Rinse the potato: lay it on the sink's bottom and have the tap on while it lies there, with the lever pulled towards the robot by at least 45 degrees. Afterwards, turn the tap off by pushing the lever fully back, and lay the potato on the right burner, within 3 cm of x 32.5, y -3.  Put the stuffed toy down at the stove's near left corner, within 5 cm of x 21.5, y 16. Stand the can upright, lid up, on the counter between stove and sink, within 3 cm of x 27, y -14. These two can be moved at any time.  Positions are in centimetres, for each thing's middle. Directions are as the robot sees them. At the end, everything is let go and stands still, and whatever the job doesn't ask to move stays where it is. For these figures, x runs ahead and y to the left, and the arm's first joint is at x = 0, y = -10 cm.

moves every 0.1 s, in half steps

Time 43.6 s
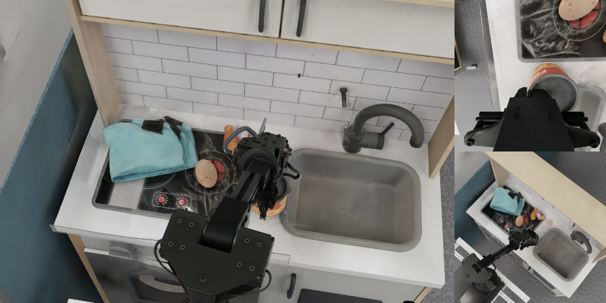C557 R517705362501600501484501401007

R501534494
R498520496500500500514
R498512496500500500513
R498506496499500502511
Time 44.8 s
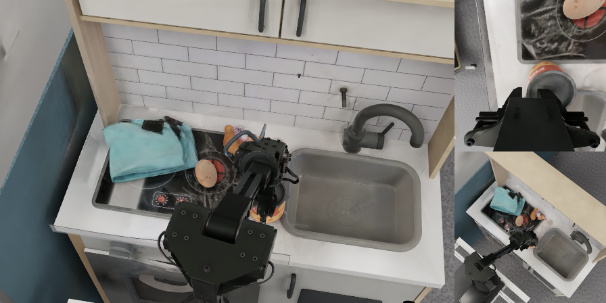C557 R517708362501600500485501401020

R498506496
R498504499
hold
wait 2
R499468506
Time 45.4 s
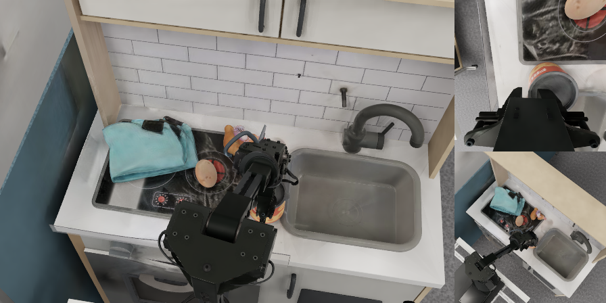C557 R517708362501600500485500401020

R497436510
R490450555504498498529
R482476599509496496529
R474504613504490498517
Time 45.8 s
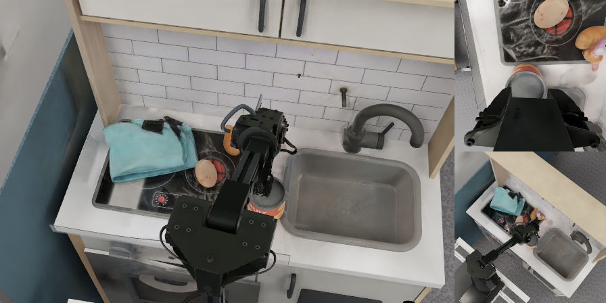C557 R516701373501600503484503401047

R470518611501490498500
R471520609501492498500
R471522606498494499500
R475518588499494497500
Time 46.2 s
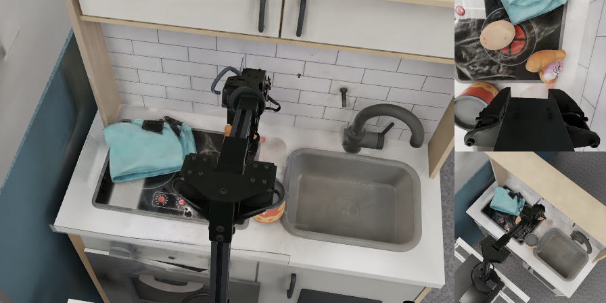C557 R511704395500600504488504401048

R481516570501494498500
R490508536
R497502512
R499496502
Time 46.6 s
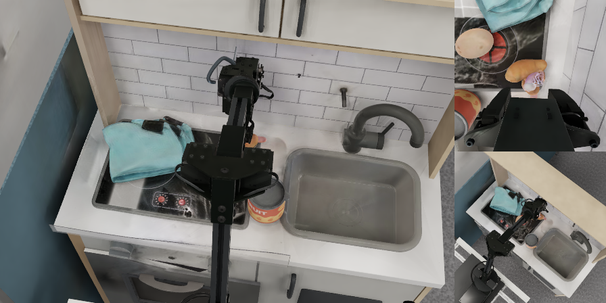C557 R509706401501600505490505401048

R499494502
R498494503
R499494502
R499494502
R499494502
R501494503
R501494503
R499496502
R499496502
R499496502
R499496502
hold
R499496502
R499496502
R516516500
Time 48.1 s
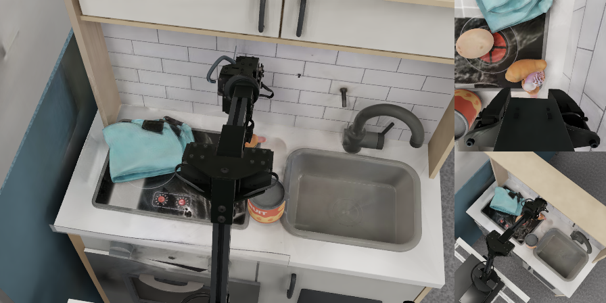C557 R509706401500600504490504401048

R533532499499498497500
R528550500
R518558501
R509554496
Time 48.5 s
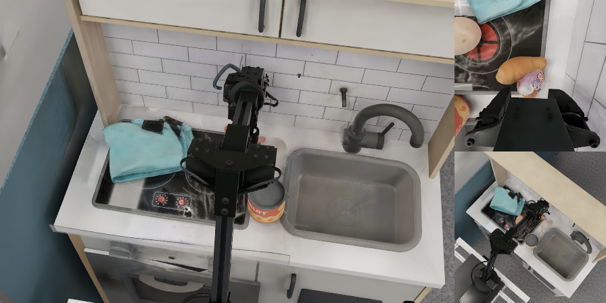C557 R512713402501600505490505401048

R504544498
R505524499501498498460
R504510498500498500460
R504502498498498499465
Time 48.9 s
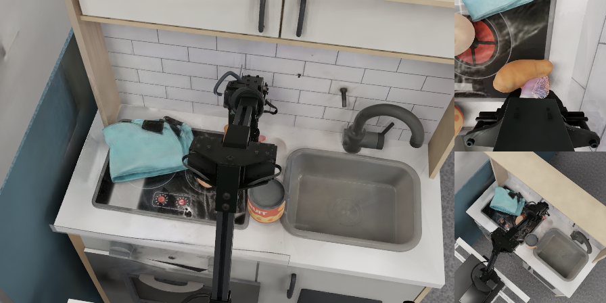C557 R512718402501600505491505401021

R503502499499498497479
R504502500501500498480
R503502499500500500480
hold
R503476499
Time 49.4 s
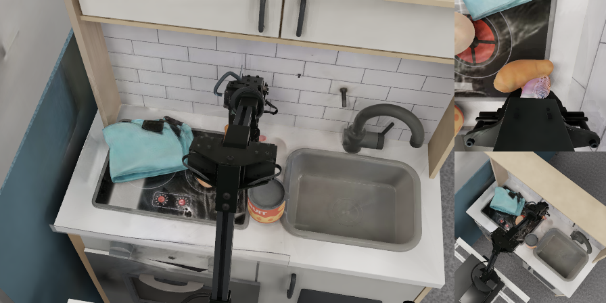C557 R512718402502600504491504400020

R503450499
R503432499
R503416507
R504446505
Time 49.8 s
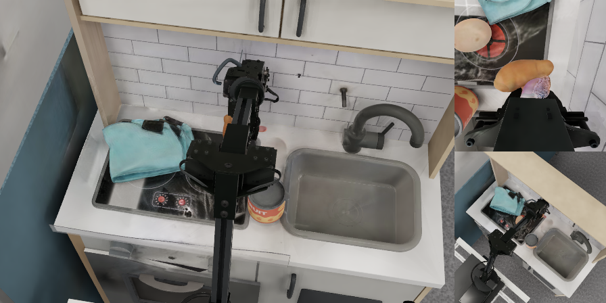C557 R512708401501600502491502400020

R504476505
R503492502
R504496500
R504496500
R504496500
R504496500
R504496500
R504496500
R504496500
R503496502
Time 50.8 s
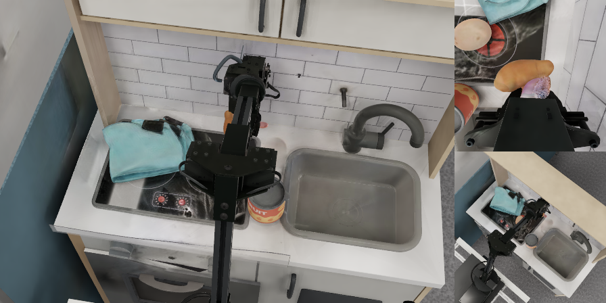C557 R512707401501600503491503400020

R502496501
R499496502
hold
R502496501
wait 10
R470502484500506500490
R441504466500514500490
R415504451500518500490
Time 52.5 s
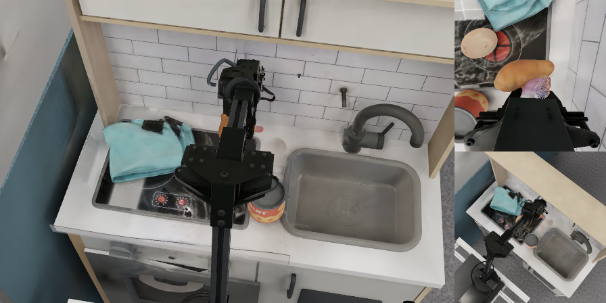C557 R510706399502600503484503401020

R392506446500516500490
R387506443500518500490
R388506441501518498490
R389508440501516498490
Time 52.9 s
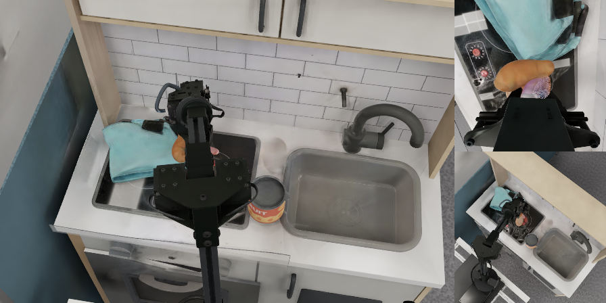C557 R488707387504600502465503406020

R386508440502516501490
R389508440502516501490
R390508438500516500490
R390510438500516500490
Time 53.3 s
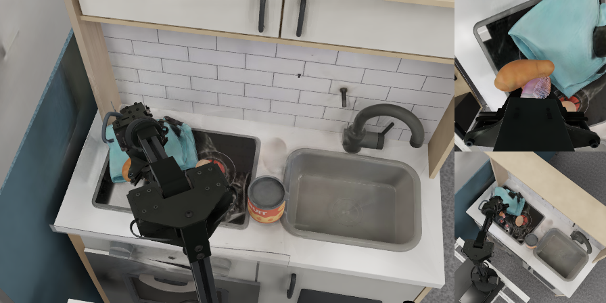C557 R467707377504600502450504414020

R390508435500516500490
R395518434498514499490
R398526436498514499490
R436544459498506499490
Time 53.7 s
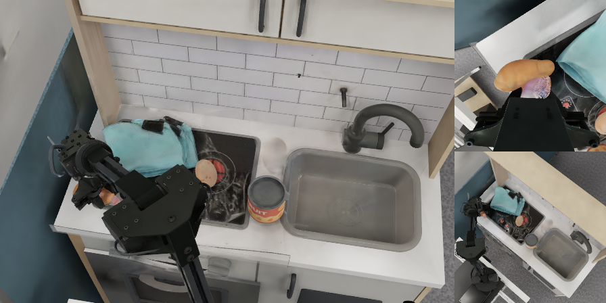C557 R450709367504600502438504421020

R469560479
R489552491
R500540493
R504524493498502499519
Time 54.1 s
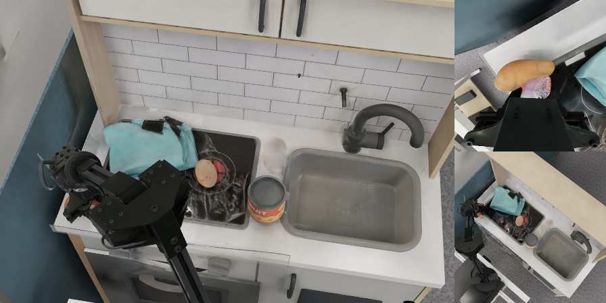C557 R445717365504600503441504420021

R504514493498502499519
R503508495498502499515
R500508496
R501508494
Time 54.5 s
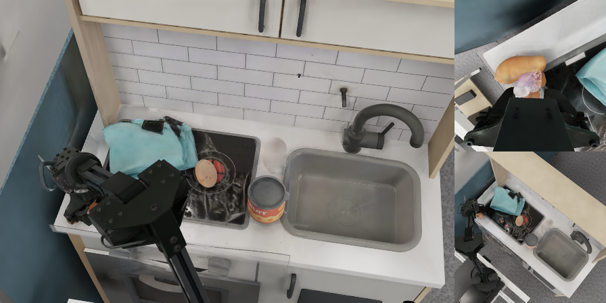C557 R445717365504600503441504420037

R501510494
R501508494
R501508494
R501508494
R500508496
R501508494
R503508495
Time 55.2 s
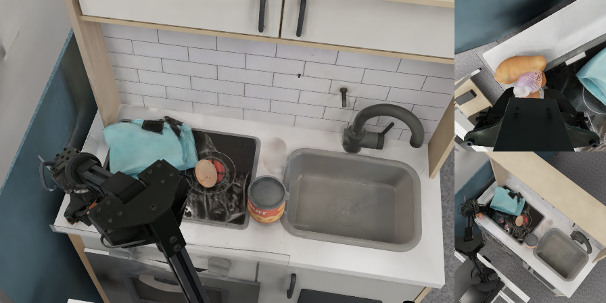C557 R445717365504600503441504420037

R502506497
R502506497
R500506496
R500506496
R500506496
R502506497
R502506497
R500506496
R500506496
R499504497
hold
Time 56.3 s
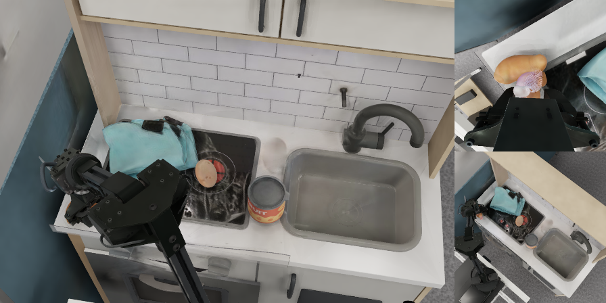C557 R446718365504600502440504420037

hold
R498464499
R497428501
R468404506502500501512
R435394514504500505512
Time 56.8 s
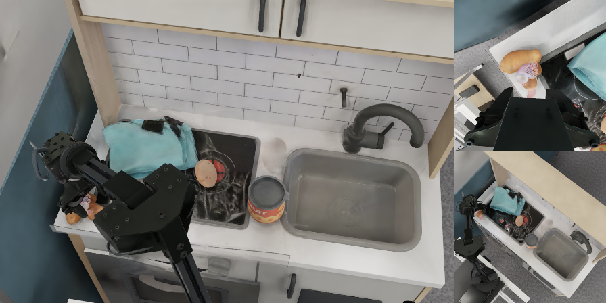C557 R445709365507600500439504421042

R451434508504500505507
R478476501
R497494498
R498496499
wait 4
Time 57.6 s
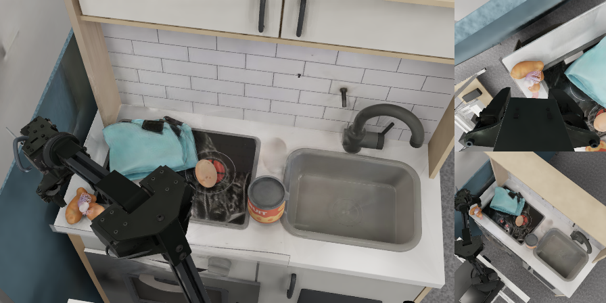C557 R439701366505600502440505420048

hold
hold
hold
hold
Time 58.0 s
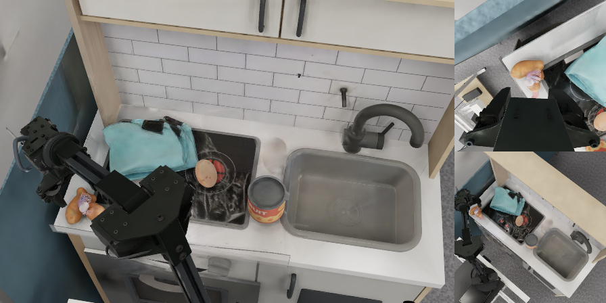C557 R439701366505600502440505420048

hold
hold
hold
hold
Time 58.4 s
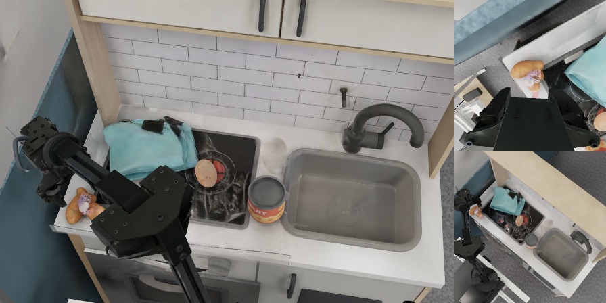C557 R439700366505600502440505420048

hold
hold
hold
hold
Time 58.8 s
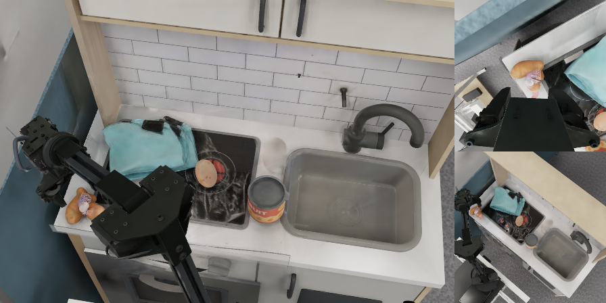C557 R439700366505600502440505421048

done
